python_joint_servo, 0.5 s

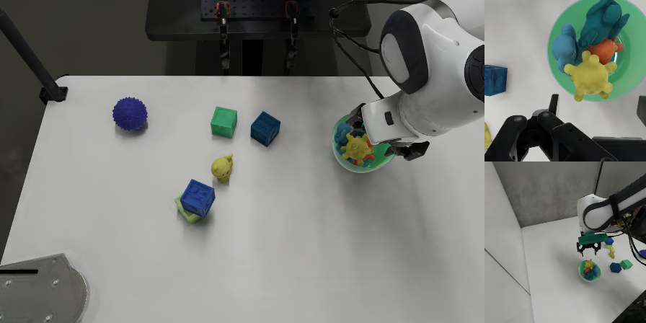R joints 11 44 9 -93 -5 118 55, 572 198 167, -29 -7 -95, 50 84 -22, 79. Camera 956 -73 836, -46 1 -89, 2 100 0
arm.servo_j([0.198, 0.763, 0.149, -1.622, -0.089, 2.060, 0.951])
arm.gripper.move(0.079)

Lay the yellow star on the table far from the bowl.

arm.servo_j([0.197, 0.791, 0.147, -1.622, -0.092, 2.094, 0.950])
